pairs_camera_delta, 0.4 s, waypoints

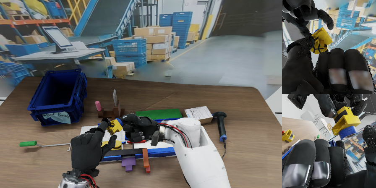R -74 102 535, -78 -40 -48, 62 -35 -70, 47, tips -25 -113 193, -20 -177 194, -19 -128 102, 4 -122 105, 16 -120 95. L -99 118 499, 72 -35 60, -41 -91 -4, 28, tips -19 113 194, -20 158 197, -21 118 118, -1 113 120, 10 115 110. Camera 684, -1 -70 -71

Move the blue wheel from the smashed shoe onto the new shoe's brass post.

R: position x=-5 y=+1 z=-3 rotation rx=+0.1 ry=+0.0 rz=-0.3 grip=-28 thumb thumb_x=+8 thumb_y=-6 thumb_z=-2 index index_x=+7 index_y=+9 index_z=-2 | L: position x=+0 y=+0 z=+0 grip=-15 thumb thumb_x=+0 thumb_y=+0 thumb_z=+0 index index_x=+0 index_y=+0 index_z=+0 ring ring_x=+0 ring_y=+0 ring_z=+0
